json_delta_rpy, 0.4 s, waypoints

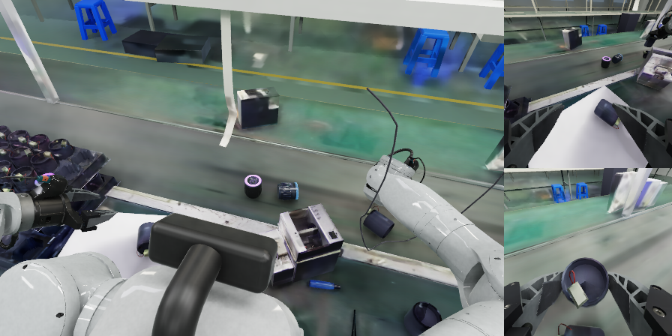R 635 -328 116, 66 -38 -65, -49 -87 1, 62. L 257 403 206, 74 -33 -58, -39 -92 2, 79. Camera -87 -88 774, 70 22 -68, 31 -95 0

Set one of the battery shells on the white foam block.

{"right": {"position": {"x": 8.4, "y": 148.5, "z": 10.9}, "rotation": {"roll": 0.5, "pitch": -4.3, "yaw": 19.1}, "grip": 0.26}}
